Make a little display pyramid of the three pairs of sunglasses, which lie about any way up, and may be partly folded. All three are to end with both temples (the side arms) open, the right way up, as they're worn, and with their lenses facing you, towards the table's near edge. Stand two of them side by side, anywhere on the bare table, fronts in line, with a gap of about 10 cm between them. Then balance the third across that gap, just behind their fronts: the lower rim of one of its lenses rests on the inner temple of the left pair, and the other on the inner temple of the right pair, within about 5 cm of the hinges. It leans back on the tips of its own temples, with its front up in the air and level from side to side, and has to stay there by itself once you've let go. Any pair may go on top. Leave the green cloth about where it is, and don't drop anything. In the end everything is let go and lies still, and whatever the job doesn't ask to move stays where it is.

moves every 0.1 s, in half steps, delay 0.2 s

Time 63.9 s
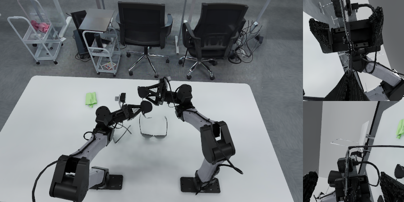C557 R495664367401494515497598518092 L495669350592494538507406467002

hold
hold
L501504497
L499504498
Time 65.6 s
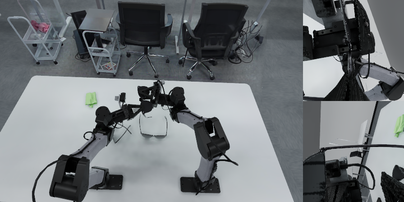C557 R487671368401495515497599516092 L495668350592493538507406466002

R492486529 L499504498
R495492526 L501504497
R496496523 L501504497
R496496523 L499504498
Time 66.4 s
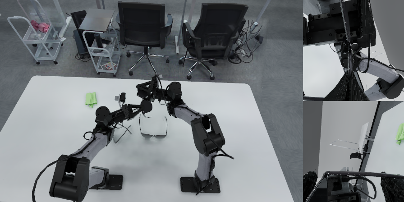C557 R484668374401493515496598519092 L495668350592493538507406466002

R497496514 L499504498
R498498511 L501504497
R499498509 L501504497
R501498508 L499504498
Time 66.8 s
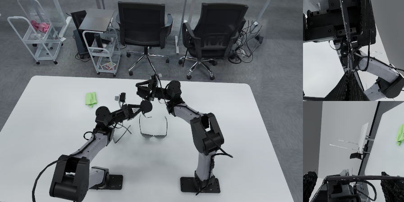C557 R484668376401493515496598519092 L495668350592493538507406466002

R501498508 L499504498
R501498508 L499504498
R500498506 L501504497
R500498506 L501504497
R500498506 L499504498
R502498506 L499504498
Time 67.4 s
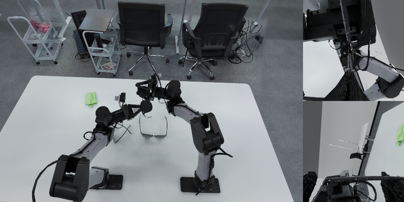C557 R483668376401494516497598518092 L495668350592493538507406466002

R502498506 L501504497
R501500504 L501504497
R501500504 L499504498
R501500504 L499504498
R501500504 L501504497
R501500504 L501504497
R501500504 L501504497
L499504498
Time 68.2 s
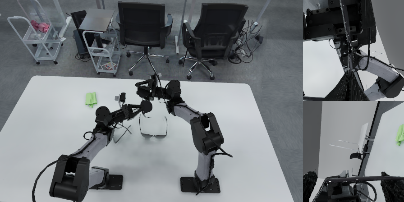C557 R483668376401494516497598518092 L495668350592493538507406466002

L501504497
L501504497
L501504497
L501504497
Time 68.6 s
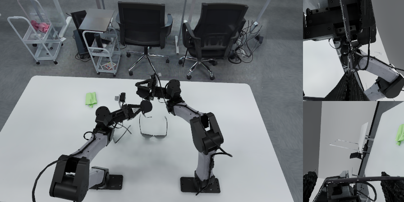C557 R483668377401494515497598518092 L495668350592493538507406466002

L501504497
L501504497
hold
hold
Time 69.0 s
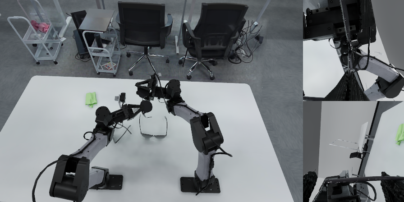C557 R483668377401494515497598518092 L495669350592493538507406466002

R507498497
R513498495
R541500489
R566502481
R586502473
R591486458
R572468448508492503500 L500496500
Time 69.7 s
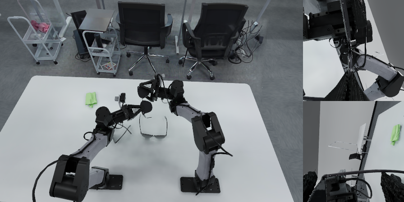C557 R492673379402497519499599514092 L495669350592494538507406467002

R561466446508490503500 L498496501
R552470446508488503500 L498496501
R538472460505494502500 L498494501
R527470475503498501500 L499496503
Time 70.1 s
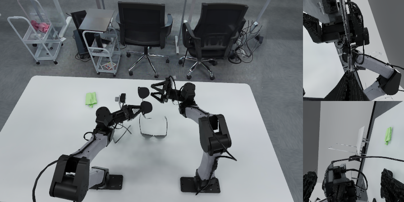C557 R505672377402496520499599515092 L496670350592494538507406467002

R528460500498510501494 L504498500503502503500
R538454520494520500494 L511498500505504507500
R530460516494518500488 L509500501505504507500
R539456530494526500488 L517502500509508512500
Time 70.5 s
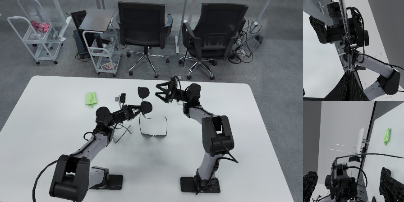C557 R511672379403496524500599514087 L496670350593494537507406467002

R544456536493530498488 L525500499514512518500
R549456539492532497488 L530500499514514520500
R559452541492536495488 L537504496518518525500
R565456539489540494490 L540514493518520530500
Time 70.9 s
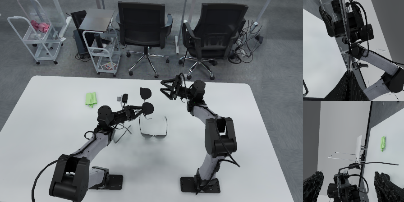C557 R517670385406498534502600509071 L498671349594498534511407464002

R557462531490536495495 L538516492515520528500
R565466529489536494500 L539518489518522530500
R570468526486538492500 L541522489519524531500
R564468520488534492500 L536520488516522530500
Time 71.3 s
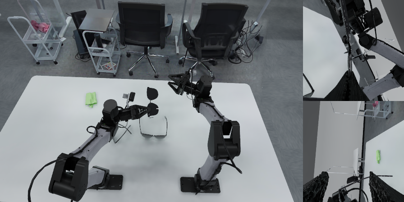C557 R527666393414503551506600503060 L504671348596506526518413455002

R570464514487536490500 L537520486518524530500
R572464509487536490500 L537520486519524531500
R563468503489532489500 L534520489516522530500
R569470497489534487500 L534522489517520532500
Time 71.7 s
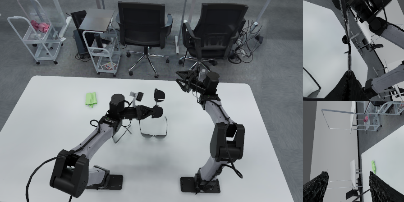C557 R541665399426513566510599493060 L512674346597519515524421443002

R574472491486536486500 L534526489519520533500
R566472487487530488500 L529524491516518530500
R572468481487532488500 L531524490517518532500
R576472475486532486500 L530524488517520534500
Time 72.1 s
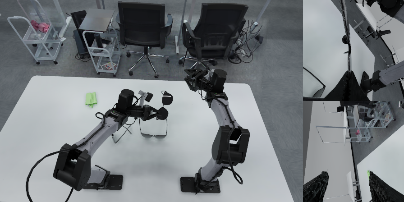C557 R551665401438521575514598484060 L518676345595530507527429435002

R564474471486530486500 L526520490517518532500
R567474463485530484500 L528524489519518531500
R569474456483530483500 L527528487517520534500
R562474456485526484500 L524526491517518532500
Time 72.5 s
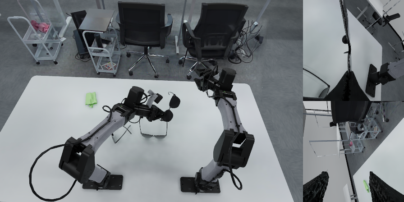C557 R564664401452532582516595473060 L524678343591542501529439426002

R564474449483528485500 L530532488518522536500
R561478442481528484500 L531542486522524539500
R549480444484524487500 L539552485523526543500
R538478449489518487500 L540562482524528546500
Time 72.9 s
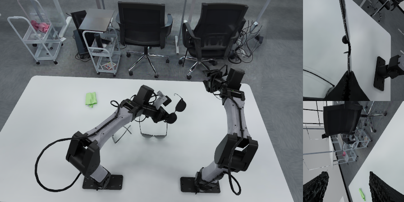C557 R576664397467543584518590461060 L530682342584554497529451418002

R515478460495510491500 L537564484525528548500
R502476471498506494500 L534564487527528547500
R494472479 L530562488527528547500
R491468482505502496500 L531564490525528548500
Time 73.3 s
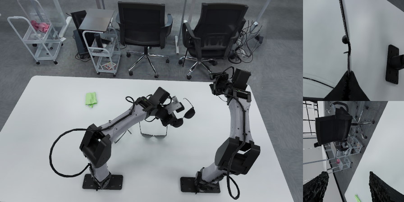C557 R583665392476551582519586452060 L540690339571570493523467408002

R492466484507500497500 L529564491526528550500
R490466485507500497500 L528564489526528550500
R490466485507500497500 L523566487526528550500
R490464485507500497500 L521564488527528552500
